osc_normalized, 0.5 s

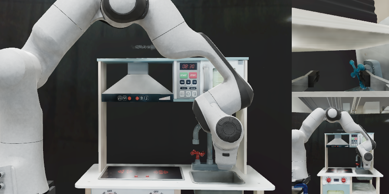R 604 274 105, 14 96 -26, -6 -25 -97, 78. Camera 389 -884 282, -5 100 -2, 100 5 0

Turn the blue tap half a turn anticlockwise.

[0.031, 0.026, -0.001, -0.006, -0.054, 0.001, -0.99]
